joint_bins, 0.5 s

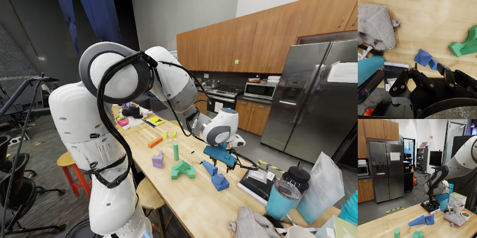R joints -33 0 0 -141 1 144 -22, 402 -259 153, 2 -1 -100, 20 98 -1, 66. Camera -103 -315 688, 77 47 -44, 50 -86 -5

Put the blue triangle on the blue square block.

128 128 128 128 129 128 127 190
